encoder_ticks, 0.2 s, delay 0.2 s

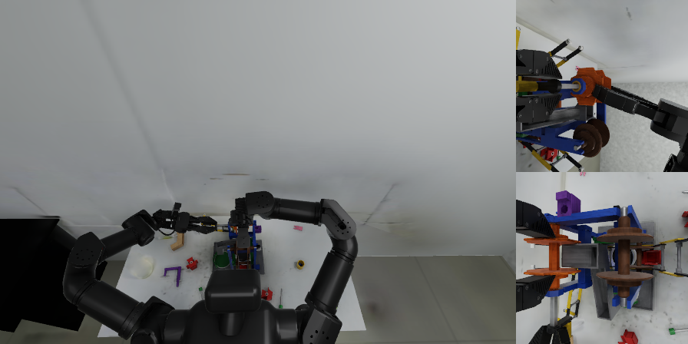R joints -125 -32 106 -111 -5 -14 79, 424 -10 298, 34 2 -94, -5 100 0, 53. L joints 47 119 22 -104 84 -24 -49, 427 122 270, 5 -94 -34, -100 -5 -1, 22. Camera -91 -56 1232, 67 -3 -74, -2 -100 2
631,1689,3258,787,1994,1893,2949,53,2579,3407,2296,867,3000,1776,1485,22

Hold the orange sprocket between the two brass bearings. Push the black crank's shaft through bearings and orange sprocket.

631,1689,3258,787,1994,1893,2949,12,2591,3413,2313,860,3001,1782,1499,0
